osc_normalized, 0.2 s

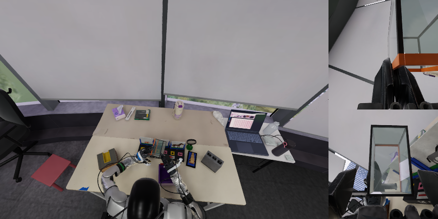R 306 -56 179, 82 55 17, 40 -33 -85, 80. L 346 19 196, 42 -76 49, 39 -34 -86, 3. Camera -56 -62 1019, 67 3 -74, 8 -100 3

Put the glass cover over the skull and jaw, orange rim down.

[0.136, 0.087, 0.032, 0.021, 0.001, -0.015, -1.00, 0.000, 0.001, -0.002, 0.000, 0.000, 0.000, 1.00]
